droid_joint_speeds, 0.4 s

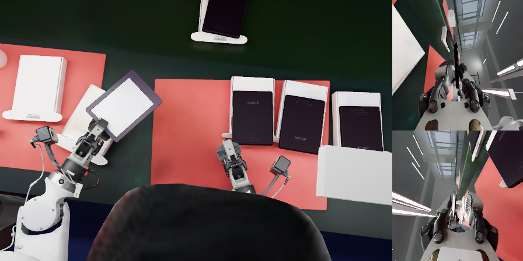R joints -115 -62 58 -119 -2 -8 -17, 316 -62 149, 91 40 -7, -3 -10 -99, 34. L joints 124 -88 -106 -114 -6 -21 -36, 327 249 160, 92 -39 -3, -2 -14 99, 9. Camera 184 0 1004, 18 2 -98, 12 -99 0

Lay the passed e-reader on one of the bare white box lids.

[-0.24, 0.13, 0.21, -0.22, 0.33, 0.23, 0.00, 0.72, 0.13, -0.10, -0.10, -0.13, 0.02, 0.26, 0.14, 1.00]
